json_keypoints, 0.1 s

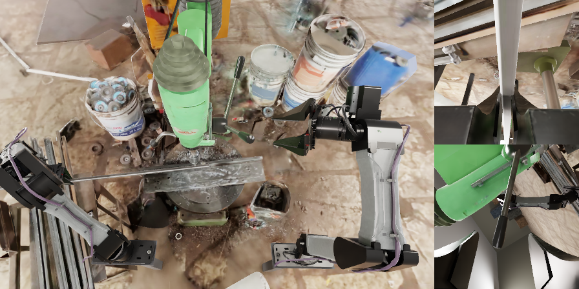R 250 -155 426, 35 85 -39, -51 -17 -84, 65. L 255 589 7, -3 -5 -100, 99 14 -4, 9. Camera -98 7 933, 51 -1 -86, 2 -100 2
{"right": {"points": [208.2, -257.8, 472.4, 272.3, -148.3, 461.8, 228.5, -162.7, 390.3]}, "left": {"points": [258.1, 595.5, 127.1, 268.9, 591.2, 6.8, 240.2, 587.1, 7.9]}}

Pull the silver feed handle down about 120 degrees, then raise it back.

{"right": {"points": [197.8, -251.0, 483.3, 253.6, -136.7, 481.5, 206.0, -145.5, 412.8]}, "left": {"points": [262.5, 604.6, 142.2, 272.7, 605.5, 22.2, 253.0, 602.0, 22.1]}}
